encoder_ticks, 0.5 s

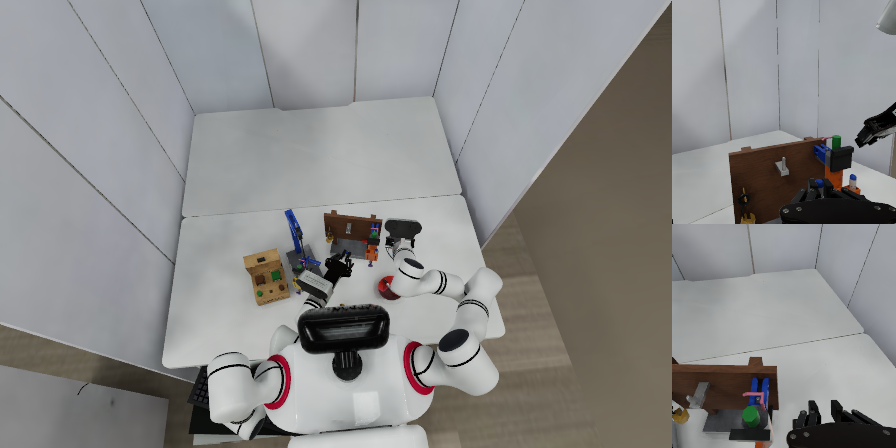R joints 42 93 -115 -125 -163 -111 253, 424 -214 263, 68 -14 -72, -20 -98 0, 19. L joints 15 -127 137 106 14 -13 -11, 383 -38 255, 82 -54 -18, -55 -83 -3, 9. Camera -112 20 1326, 49 -3 -87, -10 -100 -2
2528,3110,736,623,190,785,4921,19,2220,599,3606,3255,2205,1902,1920,9

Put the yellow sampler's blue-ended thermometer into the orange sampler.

2549,3068,701,621,228,800,4979,19,2100,575,3605,3144,2591,1968,1497,0
